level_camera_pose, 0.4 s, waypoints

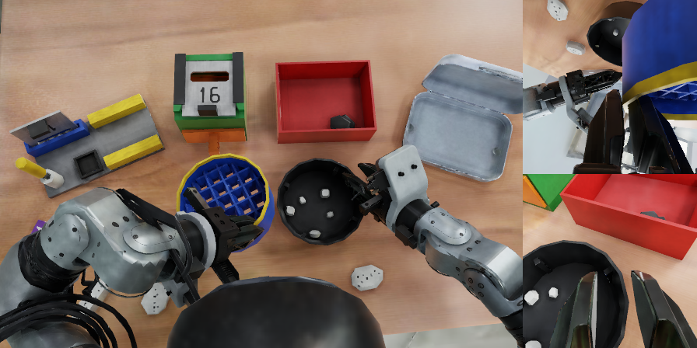R 138 623 162, -50 56 66, 85 18 49, 23. L -9 535 72, 62 74 26, -61 24 75, 6. Camera 689, 0 97 25, 100 0 0
R534656290450556566585518549023 L498634268562574526439524575006

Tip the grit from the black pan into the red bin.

R535657291452557566586518548024 L496635269554577534443503582000
